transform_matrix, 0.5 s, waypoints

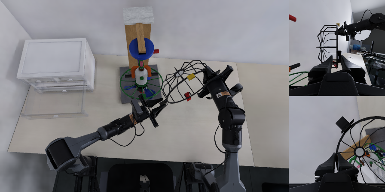R 371 -245 470, 94 19 -28, -34 43 -83, 6. L 264 -79 348, 49 -84 22, -87 -48 10, 24. Camera -6 -3 1088, 37 0 -93, 6 -100 2
right matrix: 0.035 -0.339 0.940 0.371 -0.880 0.435 0.190 -0.245 -0.473 -0.834 -0.283 0.470; gripper: 0.006
left matrix: -0.020 -0.870 0.492 0.264 0.240 -0.482 -0.843 -0.079 0.971 0.101 0.218 0.348; gripper: 0.024

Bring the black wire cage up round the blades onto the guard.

right matrix: 0.037 -0.316 0.948 0.374 -0.875 0.448 0.183 -0.246 -0.482 -0.837 -0.260 0.475; gripper: 0.000
left matrix: -0.015 -0.867 0.498 0.266 0.238 -0.487 -0.840 -0.081 0.971 0.106 0.214 0.346; gripper: 0.020
